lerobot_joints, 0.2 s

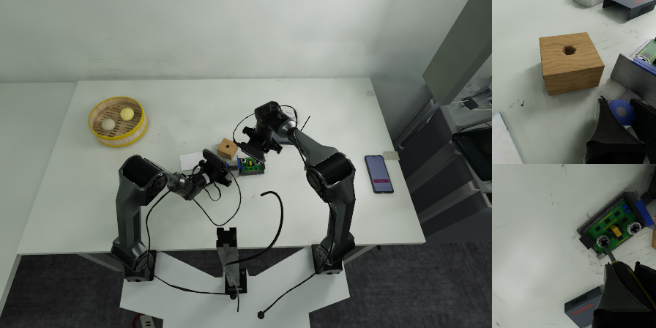R joints 30 112 -91 0 71 -115, 349 -94 125, 7 5 -100, 56 82 8, 23. L joints -36 115 -37 6 -43 -1, 344 29 19, 65 -56 -52, -65 -76 0, 24. Camera -189 -16 972, 49 -3 -87, -3 -100 1
{"right_j1.pos": 30.1, "right_j2.pos": 111.6, "right_j3.pos": -91.4, "right_j4.pos": 0.0, "right_j5.pos": 70.5, "right_j6.pos": -115.3, "right_grip.pos": 23, "left_j1.pos": -35.8, "left_j2.pos": 114.8, "left_j3.pos": -36.8, "left_j4.pos": 5.7, "left_j5.pos": -43.5, "left_j6.pos": -1.2, "left_grip.pos": 24}

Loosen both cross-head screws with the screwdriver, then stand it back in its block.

{"right_j1.pos": 30.2, "right_j2.pos": 111.5, "right_j3.pos": -91.5, "right_j4.pos": -0.1, "right_j5.pos": 70.7, "right_j6.pos": -114.7, "right_grip.pos": 0, "left_j1.pos": -35.8, "left_j2.pos": 114.8, "left_j3.pos": -36.8, "left_j4.pos": 5.7, "left_j5.pos": -43.5, "left_j6.pos": -1.2, "left_grip.pos": 0}
